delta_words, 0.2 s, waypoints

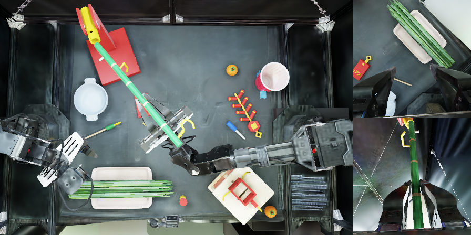R -68 635 83, -61 -25 75, -77 -2 -64, 14. L -243 778 -87, 38 87 -31, -64 1 -77, 62. Camera 1005, 2 100 6, 100 -2 0

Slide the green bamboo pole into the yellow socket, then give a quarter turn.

R right 14 up 10 near 17 tipaway 1 ccw 1 tipleft 1 close 14 L right 0
